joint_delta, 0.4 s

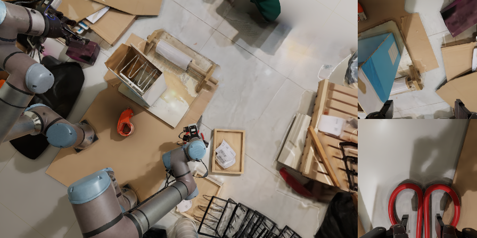R joints 78 -73 124 -147 -83 -48, 526 -160 32, 14 10 -98, -60 80 0, 42. L joints 109 -114 107 -111 -99 17, 372 450 427, 49 1 -87, -3 100 0, 88. Camera 453 -96 1204, 5 7 -100, 82 -57 0

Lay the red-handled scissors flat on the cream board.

R503510502490499502500
